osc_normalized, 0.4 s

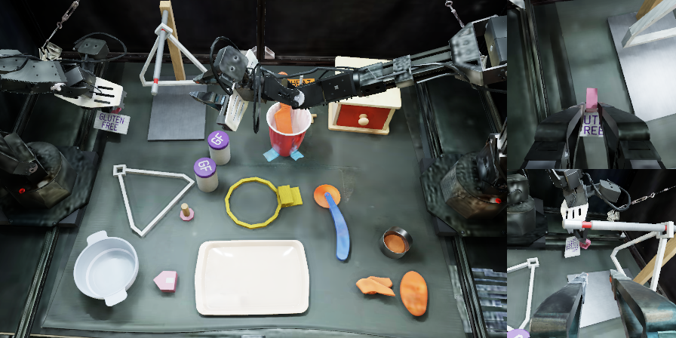R 116 121 227, 34 91 -26, 92 -26 30, 22. L 191 352 81, 47 -13 -87, -19 -98 4, 13. Camera -427 -3 812, 52 1 -85, 3 -100 0

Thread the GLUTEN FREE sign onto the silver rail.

[-0.278, -0.106, -0.009, 0.185, -0.192, 0.077, 0.29, -0.004, -0.146, 0.022, -0.133, -0.163, -0.232, 1.00]
